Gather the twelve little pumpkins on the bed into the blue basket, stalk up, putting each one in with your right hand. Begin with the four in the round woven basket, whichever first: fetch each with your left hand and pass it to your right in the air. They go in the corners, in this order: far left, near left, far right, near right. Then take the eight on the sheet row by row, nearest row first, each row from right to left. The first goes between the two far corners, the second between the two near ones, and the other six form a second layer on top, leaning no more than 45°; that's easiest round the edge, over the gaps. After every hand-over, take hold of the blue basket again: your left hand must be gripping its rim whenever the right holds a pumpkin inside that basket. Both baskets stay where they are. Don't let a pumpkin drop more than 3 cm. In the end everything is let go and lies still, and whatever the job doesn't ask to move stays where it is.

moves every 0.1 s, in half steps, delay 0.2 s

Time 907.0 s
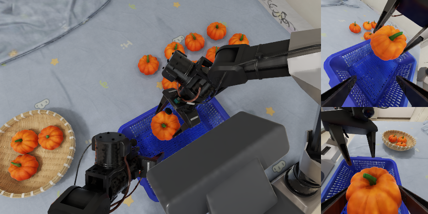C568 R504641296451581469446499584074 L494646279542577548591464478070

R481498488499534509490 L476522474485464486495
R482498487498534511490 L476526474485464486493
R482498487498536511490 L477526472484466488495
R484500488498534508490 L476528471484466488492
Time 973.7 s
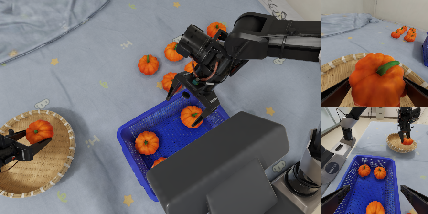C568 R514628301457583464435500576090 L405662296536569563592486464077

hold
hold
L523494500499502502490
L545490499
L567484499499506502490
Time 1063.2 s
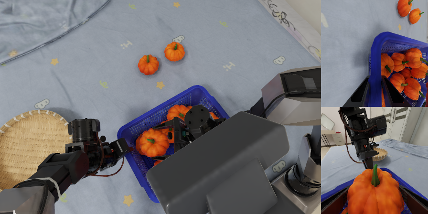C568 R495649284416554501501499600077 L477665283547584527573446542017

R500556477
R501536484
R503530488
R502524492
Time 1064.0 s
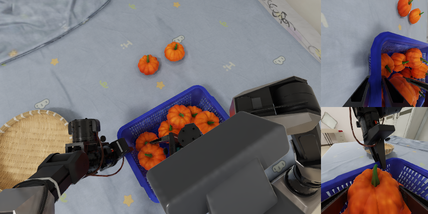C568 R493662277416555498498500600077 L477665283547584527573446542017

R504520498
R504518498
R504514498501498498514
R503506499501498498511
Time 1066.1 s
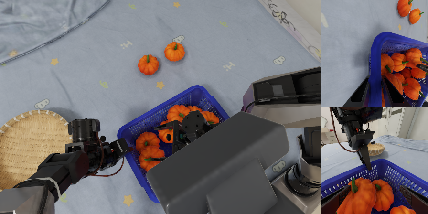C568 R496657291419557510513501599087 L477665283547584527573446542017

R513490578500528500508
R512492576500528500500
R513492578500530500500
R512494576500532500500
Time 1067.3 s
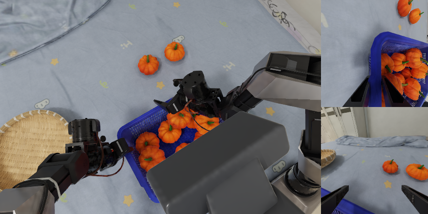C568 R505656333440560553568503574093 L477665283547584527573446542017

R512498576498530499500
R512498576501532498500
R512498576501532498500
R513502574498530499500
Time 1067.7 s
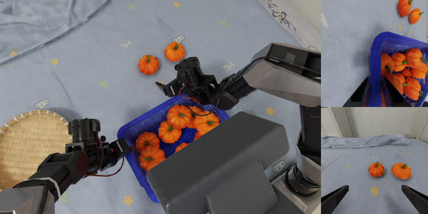C568 R508656349455561565584503555093 L477665283547584527573446542017

R513500574498530499500
R513500574499530497500
R512502573499528497500
R512504576500528500500
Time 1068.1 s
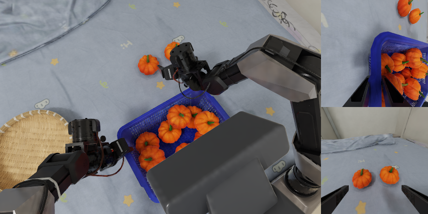C568 R511656361469563572592502538093 L477665283547584527573446542017

R513506574498526499500
R508506547499516497500
R505506541501514498500
R508506540500514500500
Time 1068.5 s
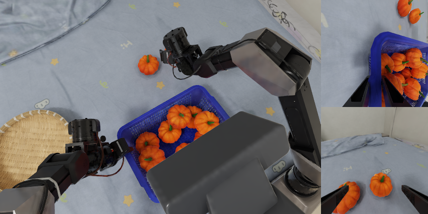C568 R514656375483564575598502521093 L477665283547584527573446542017

R508506545500514500500
R507504530500510500500
R502508520500508500500
R503510518500508500500
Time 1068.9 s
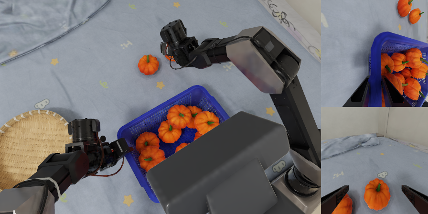C568 R516657382490564576599502512093 L477665283547584527573446542017

R504512521501508498500
R504510517499506497500
R502510513498506499500
R502506515
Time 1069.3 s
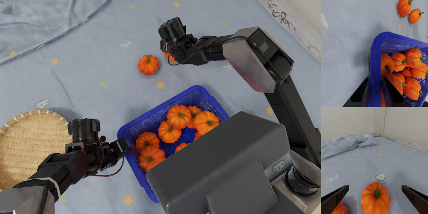C568 R516659386494564577600501507093 L477665283547584527573446542017

R502506515500506500500
R503506514
R500504507
hold
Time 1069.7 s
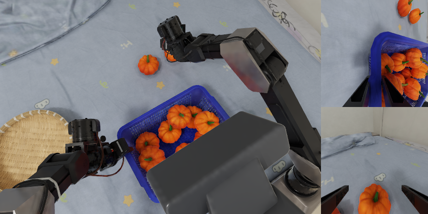C568 R517661388496565576600501504093 L477665283547584527573446542017

hold
hold
hold
hold
hold
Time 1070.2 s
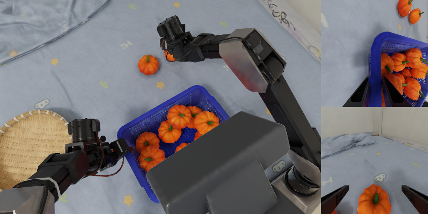C568 R517661389497565576600501503093 L477665283547584527573446542017

hold
R498526499
R497552498
R499576494
R500588493
R501576494
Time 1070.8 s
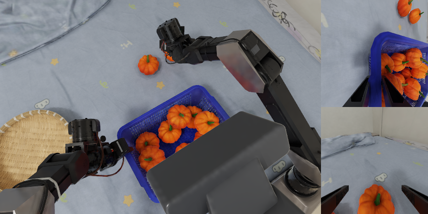C568 R516667389496564577600502503093 L477665283547584527573446542017

R502562497
R504544498
R503530499
R501516498
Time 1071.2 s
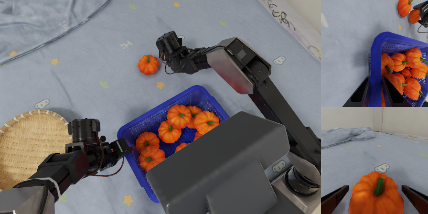C568 R516678389497564576600501503093 L477665283547584527573446542017

R501506498
R501502498500500500460
R501502498500500500460
R500502500500500500460
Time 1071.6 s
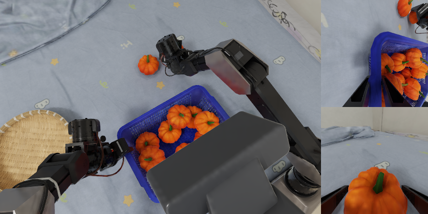C568 R516680389497564576600501503080 L477665283547584527573446542017

R500502500500500500460
R500502500500500500460
R501502498500500500460
R501484498
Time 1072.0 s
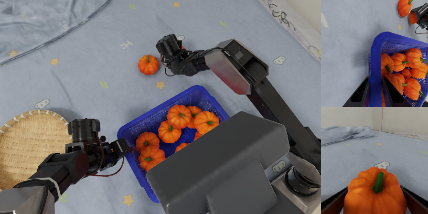C568 R516680389497564576600501503076 L477665283547584527573446542017

R500466500
R500440500
R497418501
R495406504
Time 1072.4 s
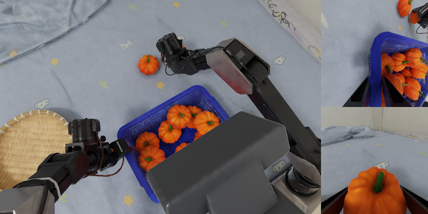C568 R517678388498565576600500503076 L477665283547584527573446542017

R494402506
R495436504
R494470501
R495496497
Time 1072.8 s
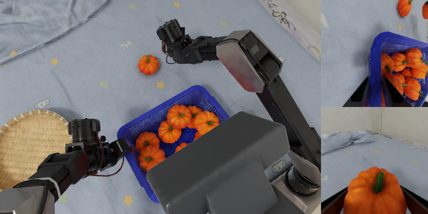C568 R518663389498565576600500502076 L477665283547584527573446542017

R496502495
R496502495
R498500496
R498500496
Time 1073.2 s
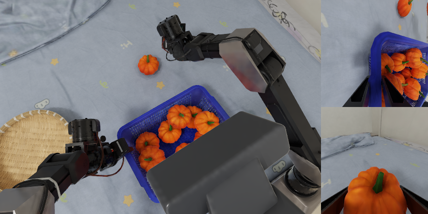C568 R517661390498564577600501502076 L477665283547584527573446542017

R498500496
R498500496
R498502496
R497502498
R496502495
R496500495
R493486477
R488472458
R480466436
R478466428
R481476425
R481480425
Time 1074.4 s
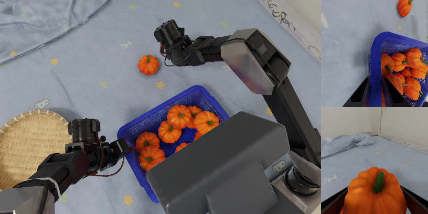C568 R516658381499565576600500501076 L477665283547584527573446542017

R481482425
R481484425
R482486423
R482488423
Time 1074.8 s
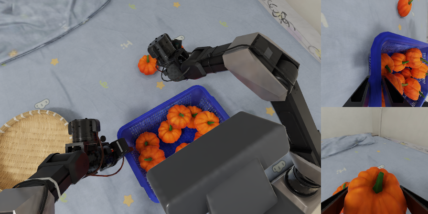C568 R513655367499564576600500501076 L477665283547584527573446542017

R482490423
R482490423
R483492421
R483492421
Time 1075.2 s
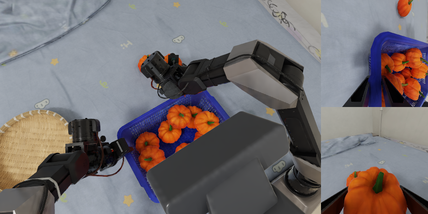C568 R510654353499564577600501501076 L477665283547584527573446542017

R483492421
R482492423
R482492423
R481492425
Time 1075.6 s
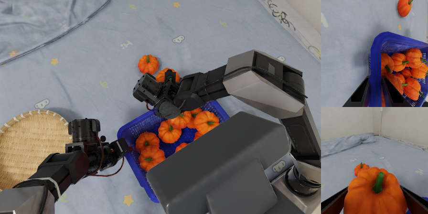C568 R507652338499564577600501501076 L477665283547584527573446542017

R479498424
R479502424
R480508422
R480512422
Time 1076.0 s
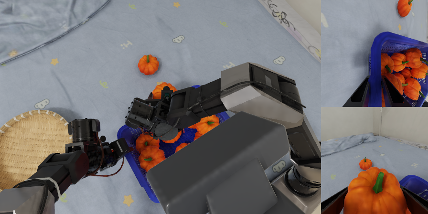C568 R504651324499564577600502500076 L477665283547584527573446542017

R479520424
R480526426
R486522454
R490530466
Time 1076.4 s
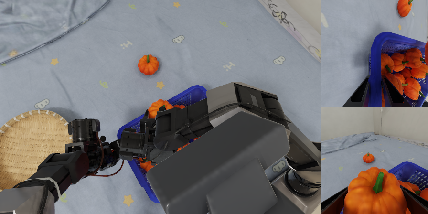C568 R501653310498565576600502500076 L477665283547584527573446542017

R493534470
R494536471
R495526478
R497522489
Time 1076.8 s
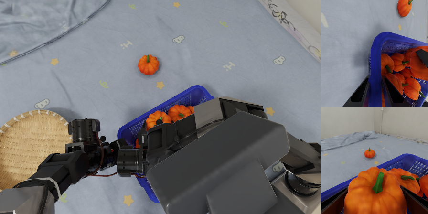C568 R499659303498565576600501501076 L477665283547584527573446542017

R499522494
R500522496
R502520497
R502518497
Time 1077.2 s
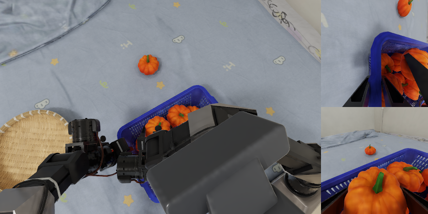C568 R499662301498565576600502501076 L477665283547584527573446542017

R499518497
R501518498
R501520498
R503512499501500498514
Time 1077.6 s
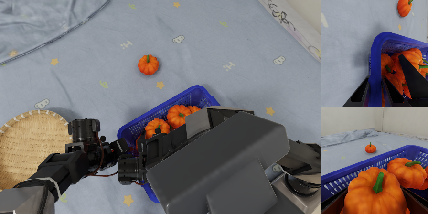C568 R498665300497565576600502502076 L477665283547584527573446542017

R503506499501500498511
R503502499501500498508
hold
hold
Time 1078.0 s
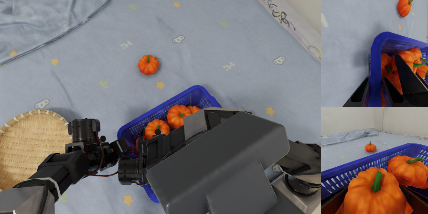C568 R499667300498564576600502502085 L477665283547584527573446542017

hold
hold
hold
hold
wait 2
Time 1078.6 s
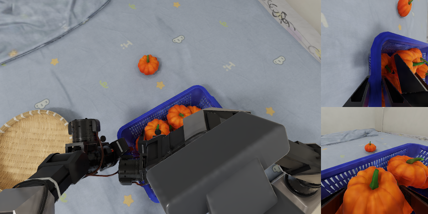C568 R499667300498564577600501502085 L477665283547584527573446542017

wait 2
R500480500
R500458500
R496442514497494501500
R493434526496490502500
R496448549495488504500
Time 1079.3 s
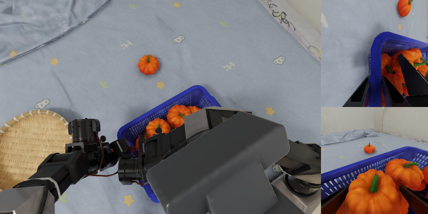C568 R500664301499564577600498503085 L477665283547584527573446542017

R498468564495484504500
R506484579495484504500
R507488577494482501500
R507494577494482501509
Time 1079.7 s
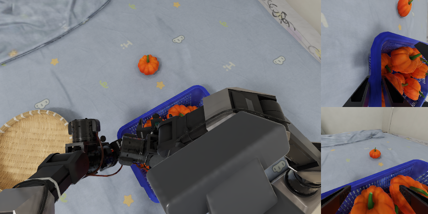C568 R497657310489567574599498516085 L477665283547584527573446542017

R505498576494482501509
R506504574494480501505
R504506573496480500500
R506508574494480499500
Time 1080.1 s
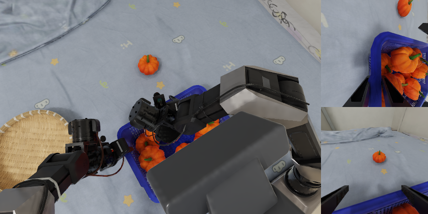C568 R497657325477571567594498534093 L477665283547584527573446542017

R503508575494478499500
R503508575496480500500
R502506577496480500500
R501508575496480500500
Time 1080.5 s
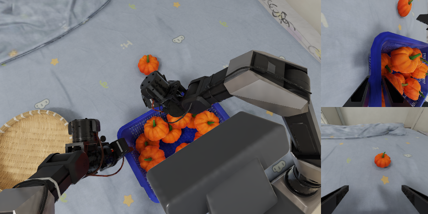C568 R497660337469574559587498549093 L477665283547584527573446542017

R502512577496480500500
R502514569497482498500
R503512560497486498500
R500510547498490499500
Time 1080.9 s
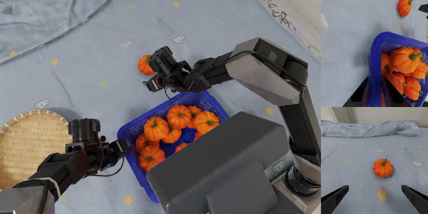C568 R497661350460576551578500562093 L477665283547584527573446542017

R501506529
R500506523498494499500
R498504522498492499500
R500504526500496500500
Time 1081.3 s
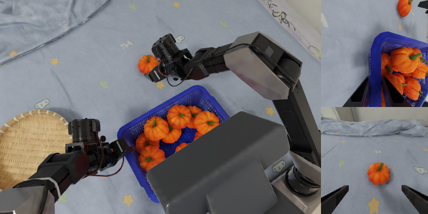C568 R497663358457577547574500567093 L477665283547584527573446542017

R501504522500496500500
R498504518498496499500
R500502519498496499500
R498502518
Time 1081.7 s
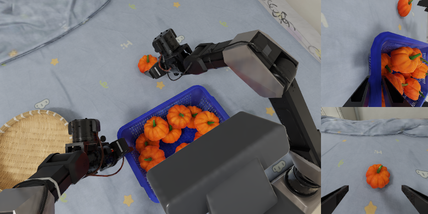C568 R497664362456578544571500570093 L477665283547584527573446542017

R501502517500496500500
R501502510
R501500506
hold
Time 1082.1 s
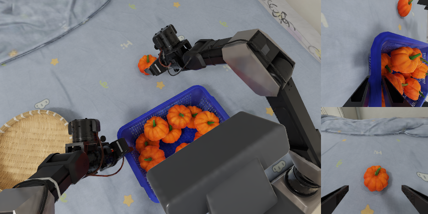C568 R497664365455579543570501572093 L477665283547584527573446542017

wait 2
R487522513
R478544524
R474568526
R475578525
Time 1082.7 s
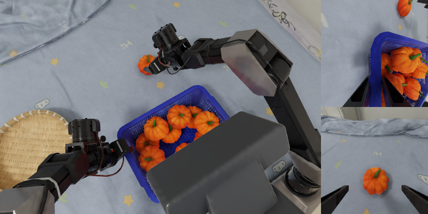C568 R495665366454578543569501572093 L477665283547584527573446542017

R477568521
R482558517
R488542512
R493530507
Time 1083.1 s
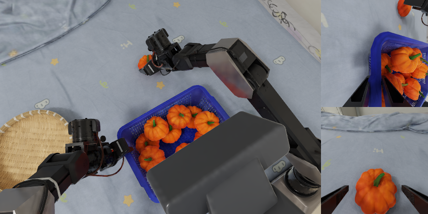C568 R490676371455578543569501572093 L477665283547584527573446542017

R498516503
R499506502
R499500502500500500460
R499498502502500501460
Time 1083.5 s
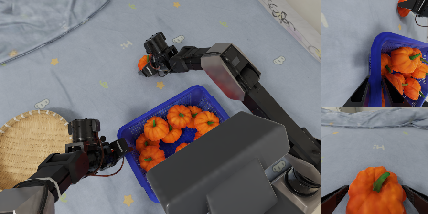C568 R489681372455579543569501572093 L477665283547584527573446542017

R500500500500500500460
R503500499500500500460
R503500499500500500460
R501500498500500500460
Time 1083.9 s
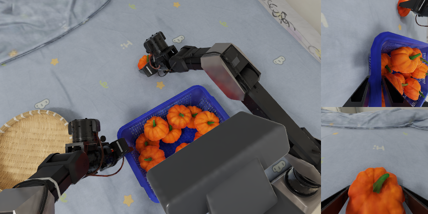C568 R488681373455578543569500572078 L477665283547584527573446542017

R509486494
R515472488
R521446480
R524426477
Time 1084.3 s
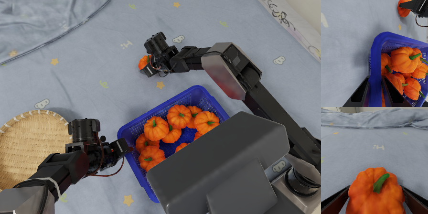C568 R489681372455579542569500572078 L477665283547584527573446542017

R525414475
R525412475
R515442483
R502470492
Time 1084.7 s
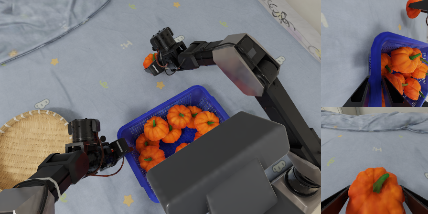C568 R495670368456579542569500572078 L477665283547584527573446542017

R499494497
R499502494
R498502496
R499502497
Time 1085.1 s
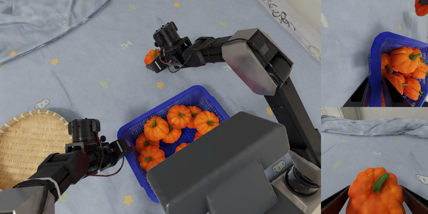C568 R496664367455578543569500572078 L477665283547584527573446542017

R499500497
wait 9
R501476494
R502450489498498499490
R501432475
R501424468502498504490
R507436450502498501490
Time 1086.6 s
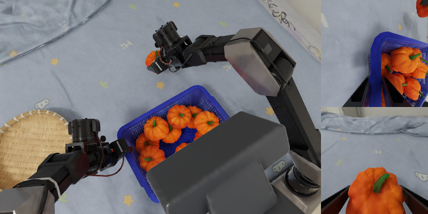C568 R497661364456580541569500573078 L477665283547584527573446542017

R511450441500498500490
R513464433
R514470431498496499490
R513476428
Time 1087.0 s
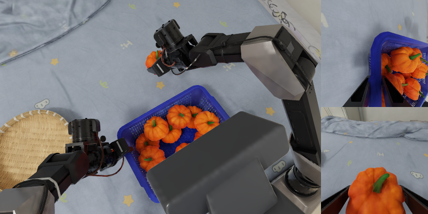C568 R499651354456580541568500573078 L477665283547584527573446542017

R512480430
R513486428499496502490
R513490428497496501490
R513490428498496499490
